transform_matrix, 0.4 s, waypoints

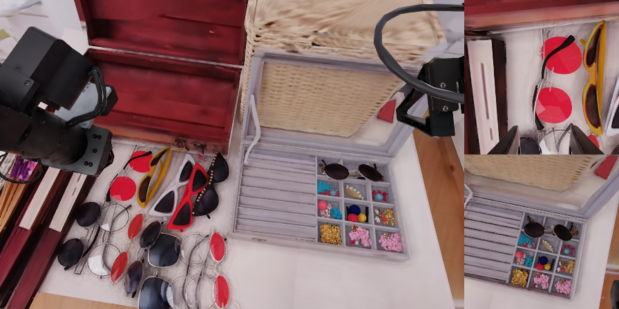R 276 -313 309, 46 5 -89, 10 -100 0, 98. L 315 138 125, 34 -9 -94, -24 -97 0, 33. Camera 72 -54 552, 50 -6 -86, -2 -100 6
right matrix: 0.883 0.098 0.459 0.276 0.086 -0.995 0.047 -0.313 0.462 -0.002 -0.887 0.309; gripper: 0.098
left matrix: 0.908 -0.239 0.343 0.315 -0.223 -0.971 -0.087 0.138 0.354 0.003 -0.935 0.125; gripper: 0.033

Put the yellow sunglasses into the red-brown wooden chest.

left matrix: 0.902 -0.286 0.323 0.326 -0.269 -0.958 -0.096 0.094 0.337 0.000 -0.942 0.089
